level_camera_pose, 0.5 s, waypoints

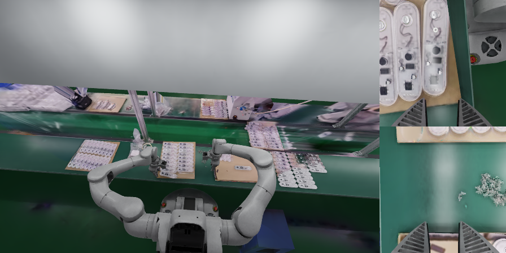R 203 1190 588, 0 100 0, 4 0 100, 43. L -243 1223 551, 0 100 0, -19 0 -98, 44. Camera 1255, 1 76 65, 100 -2 0
R551797397500600500504500600043 L439806388500600500481500402044

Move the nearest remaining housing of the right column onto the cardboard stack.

R516803396500600500504500600045 L439806388500600500481500402045
